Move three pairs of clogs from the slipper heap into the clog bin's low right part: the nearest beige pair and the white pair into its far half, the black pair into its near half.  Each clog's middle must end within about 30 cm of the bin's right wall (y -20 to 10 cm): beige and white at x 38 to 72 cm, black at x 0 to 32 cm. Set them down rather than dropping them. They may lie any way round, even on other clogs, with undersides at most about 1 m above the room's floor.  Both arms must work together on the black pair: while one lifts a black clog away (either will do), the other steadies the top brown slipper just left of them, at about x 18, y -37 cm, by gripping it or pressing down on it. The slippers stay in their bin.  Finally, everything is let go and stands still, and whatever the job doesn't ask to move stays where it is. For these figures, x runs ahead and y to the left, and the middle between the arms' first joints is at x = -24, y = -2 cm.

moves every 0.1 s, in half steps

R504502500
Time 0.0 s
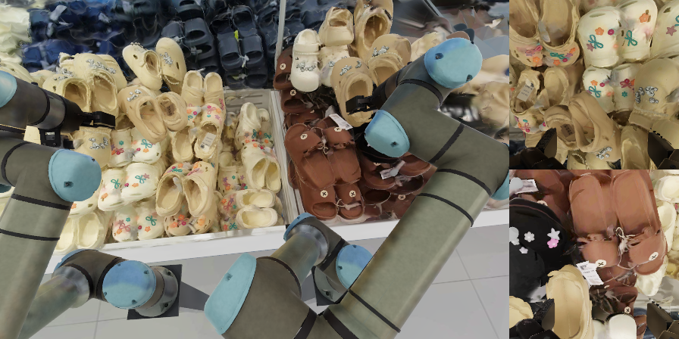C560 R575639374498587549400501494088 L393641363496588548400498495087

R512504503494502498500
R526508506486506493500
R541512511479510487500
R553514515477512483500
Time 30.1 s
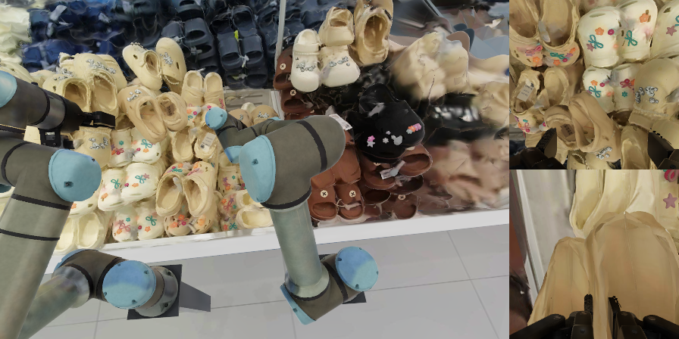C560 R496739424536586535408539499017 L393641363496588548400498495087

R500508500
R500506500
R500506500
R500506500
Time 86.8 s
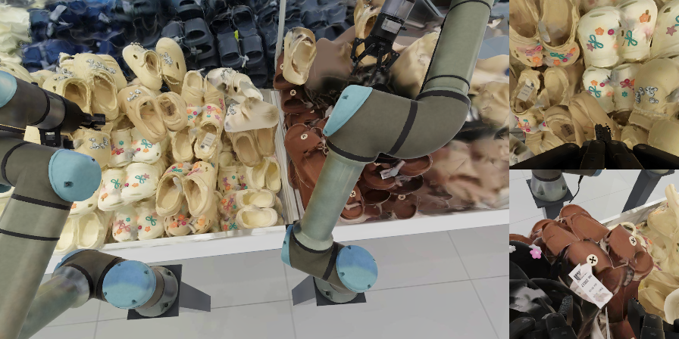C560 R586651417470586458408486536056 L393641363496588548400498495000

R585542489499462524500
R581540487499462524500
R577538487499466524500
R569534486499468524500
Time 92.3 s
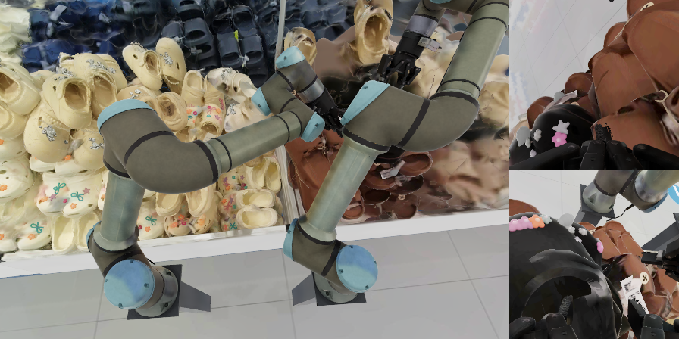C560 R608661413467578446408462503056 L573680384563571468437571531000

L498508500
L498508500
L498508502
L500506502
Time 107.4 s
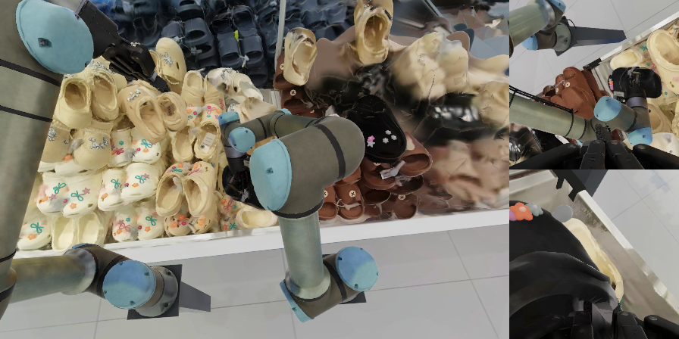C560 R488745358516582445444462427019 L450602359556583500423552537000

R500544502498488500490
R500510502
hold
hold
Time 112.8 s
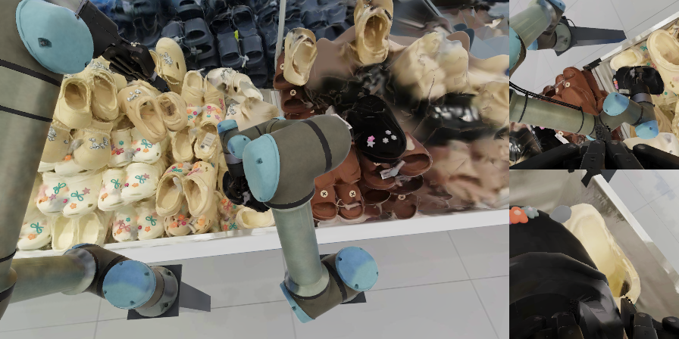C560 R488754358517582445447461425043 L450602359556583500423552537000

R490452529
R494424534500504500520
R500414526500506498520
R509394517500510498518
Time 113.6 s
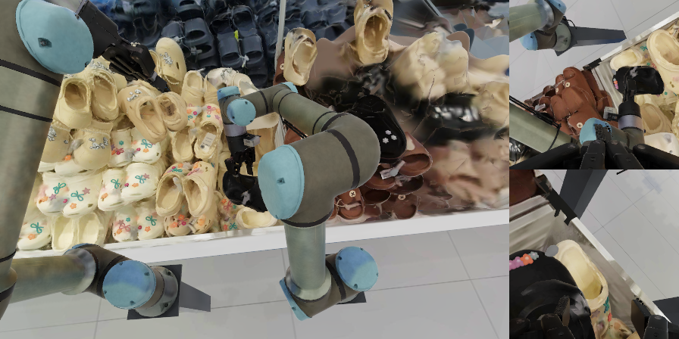C560 R489720364514581443439462430062 L450602359556583500423552537000

R520382507500514496500
R529388510500514498500
R537392514500514498500
R549402519500514498500
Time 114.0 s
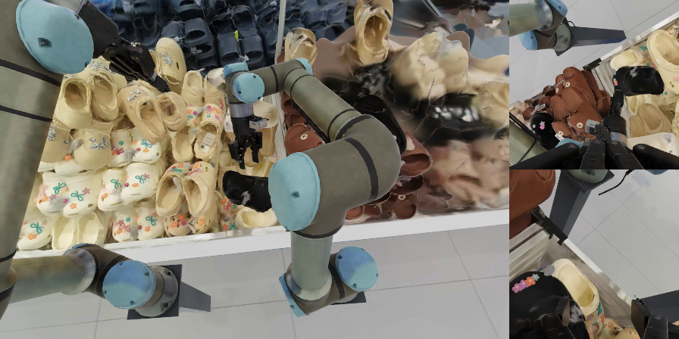C560 R495697366510581442432463437062 L450602359556583500423552537000

R557406523500514496500
R570414528500514496500
R576416533500514496500
R586422535498514496500
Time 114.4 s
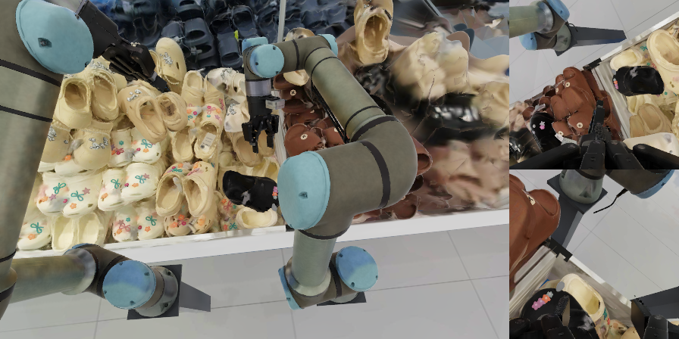C560 R506682370507581441427464442062 L450602359556583500423552537000

R588426537498514496500
R594428538500514498500
R592428538500514498500
R594428538500512498500
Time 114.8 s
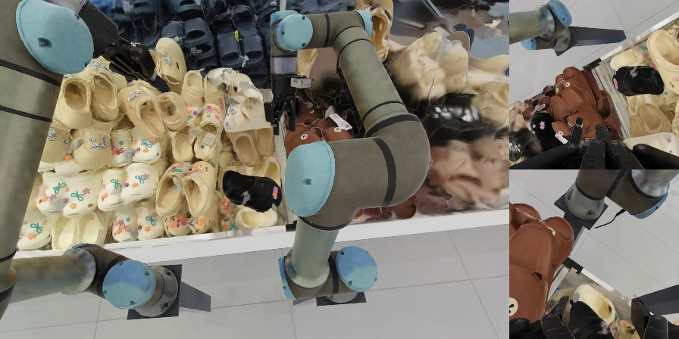C560 R524667378503580441421466450062 L450602359556583500423552537000

R592430540500512496500
R594432540498512496500
R592430540498514496500
R559458526498510498500
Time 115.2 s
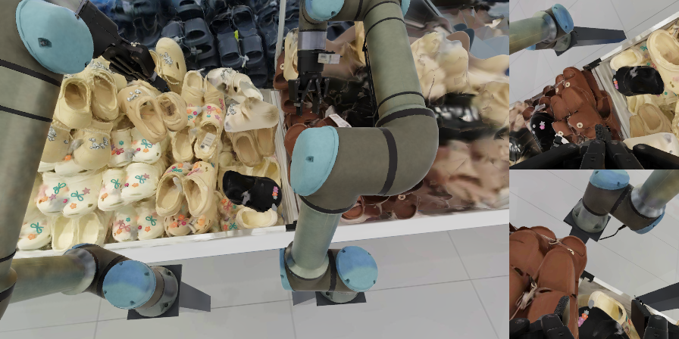C560 R541654385500580440416467456062 L450602359556583500423552537000

R525486510
R502504500
hold
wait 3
R524516528500508498500
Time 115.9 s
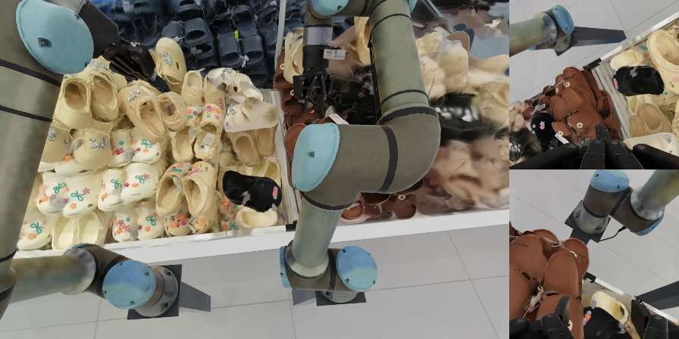C560 R542653385499580440416467457062 L450602359556583500423552537000

R587548589504532494500
R673592657507560488500
R740622679507576484500
R668586612503550488500
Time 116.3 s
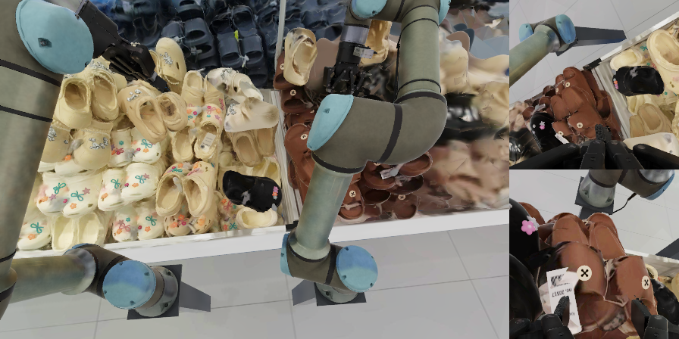C560 R569666408487583445405474484062 L450602359556583500423552537000

R655578580501544490500
R619560551500532494500
R600550540500526496500
R521514509
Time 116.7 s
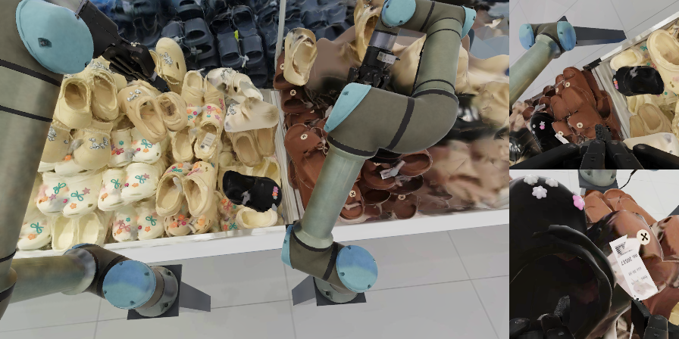C560 R593678420479584449402479506062 L450602359556583500423552537000

hold
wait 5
L509504511
L540514538498502498500
L585532577494504496500
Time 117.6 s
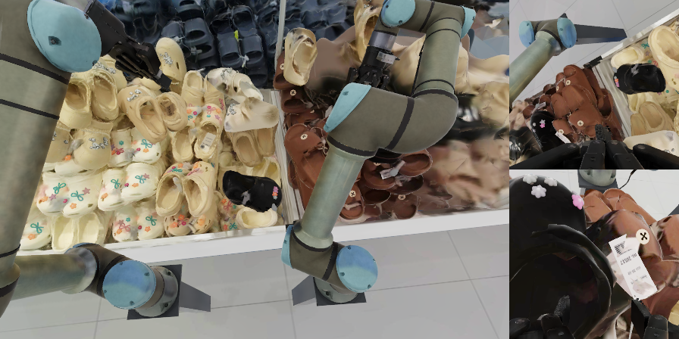C560 R592679420478584449403479506062 L454604363556583499423552537000

L636554610490506493500
L679576627489506491500
L719602625487508491500
L752628611485508491500
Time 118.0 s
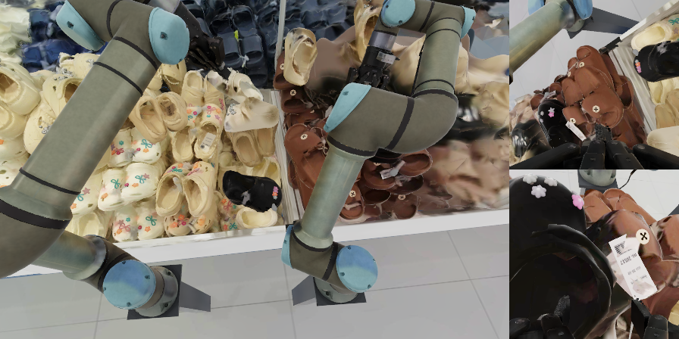C560 R592679420478584449403479506062 L488619385560579491428559536000

L669588562490506493500
L676602545490506493500
L707630529486508493500
L681618521488508497500
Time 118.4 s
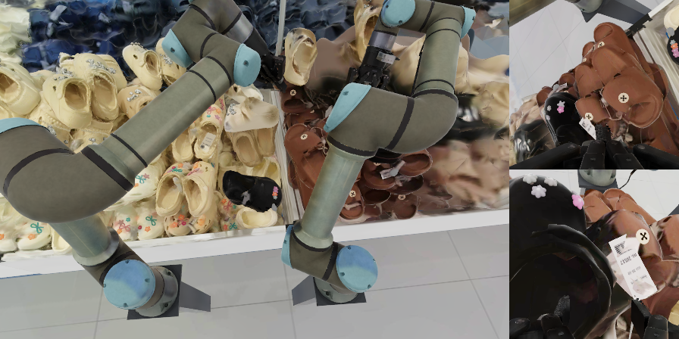C560 R592679420478584449403479506062 L525641394563576482432565535000

L668616498488508497500
L679632481488508495500
L727676460482510495500
L681652449484508497500
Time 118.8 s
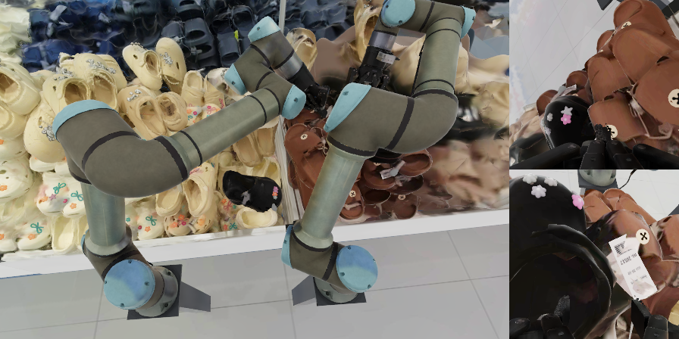C560 R592679420478584449403479506062 L555662391564572474436569533000

L633620450488506499500
L580574465492504500500
L533534484
L508510496
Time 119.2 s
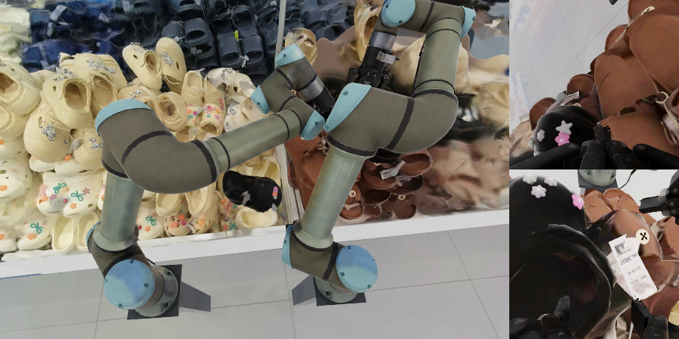C560 R592679420478584449403479506062 L573678384563571468437571531000

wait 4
L500504500
L500506500
L500506500
L500508500
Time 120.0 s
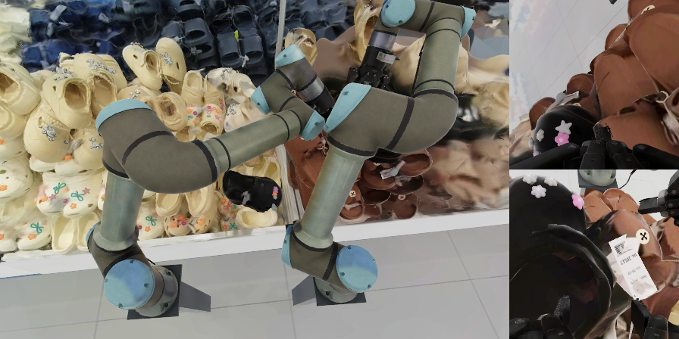C560 R592679420478584449403479506062 L573679384563570468437571531000

L500508500
L500508502
L500508502
L500508502
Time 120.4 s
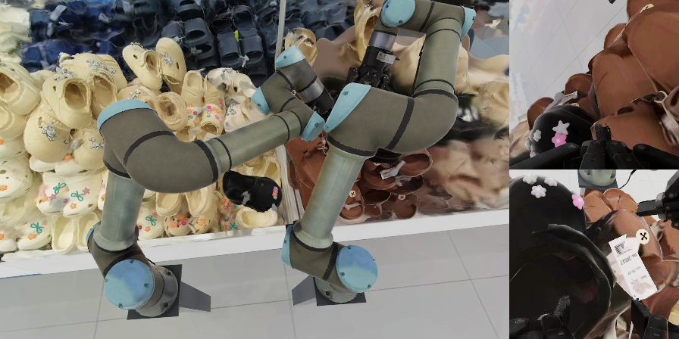C560 R592679420478584449403479506062 L573680384563571468437571531000

L500506502
L500506500
L500506500
L500508500
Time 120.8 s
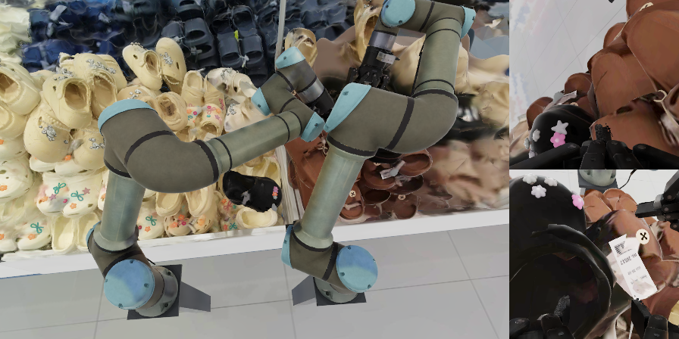C560 R592679420478584449403479506062 L573681385563570468437571531000

L500508502
L500508502
L500508502
L500506502
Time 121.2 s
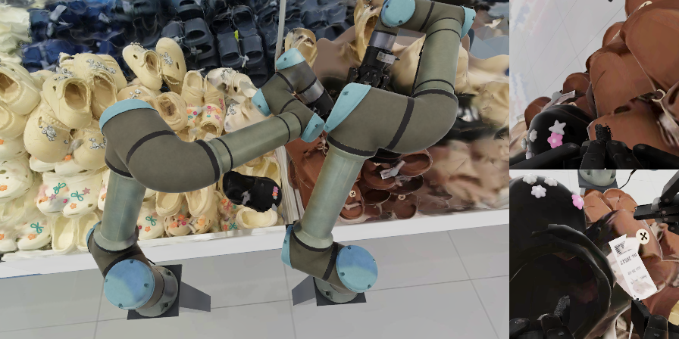C560 R592679420478584449403479506062 L573682385563571468437571531000

L500506500
L500506500
L498508500
L498508500
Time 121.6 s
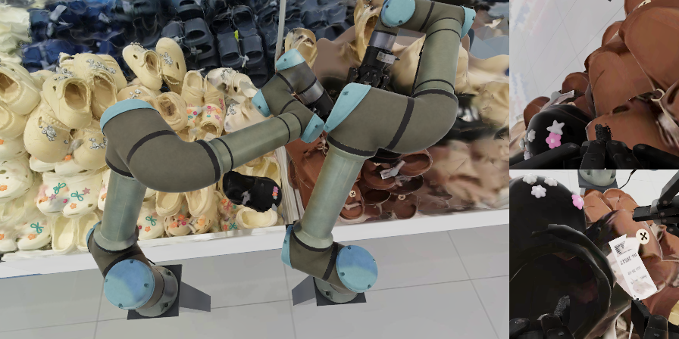C560 R592679420478584449403479506062 L573683385563570468437571531000

L498508500
L500508500
L500508500
L498510500
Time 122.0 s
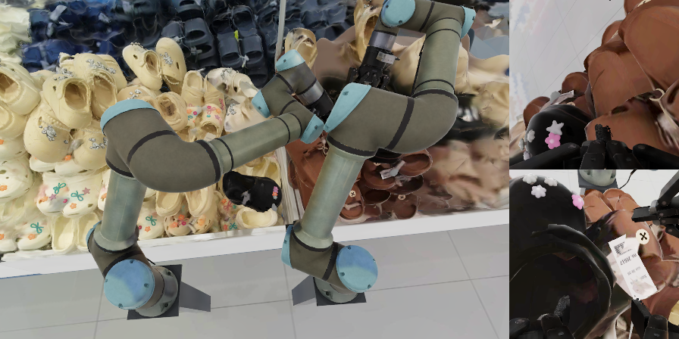C560 R592679420478584449403479506062 L574683385563570468437571531000

L500500500
hold
L500498500
hold
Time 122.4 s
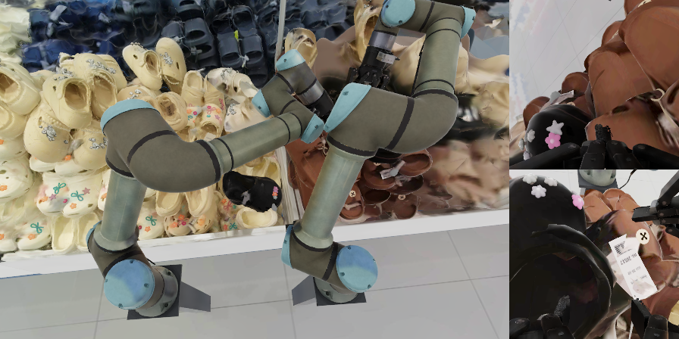C560 R592679420478584449403479506062 L574683385563570468437571531000

L500502500
L500504500
L500506500
L498508500
L498508500
L498508500
L498508500
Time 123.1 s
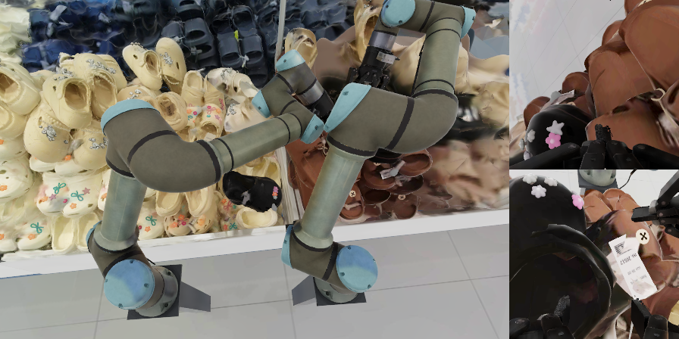C560 R592679420478584449403479506062 L574683385564570468437571531000

L498508500
L498508500
L498508500
L498508500
L498508500
L498508500
R498510494 L498508500
R495520488 L498508500
R495522486500502498500 L498508500
R495518486 L498508500
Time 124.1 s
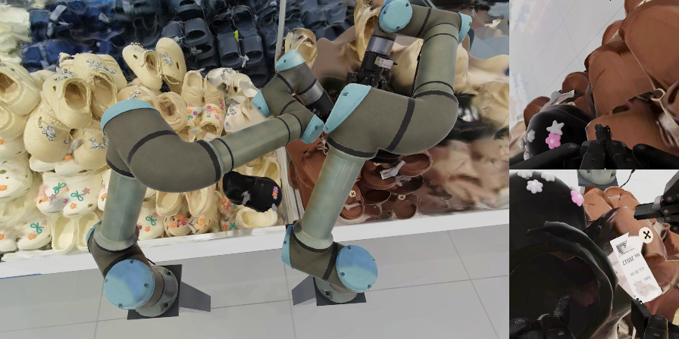C560 R592682418478583449402479507062 L574683385564570468437571531000

R493520486 L498508500
R495516488 L498508500
R495516488 L498508500
R495518486 L498508500
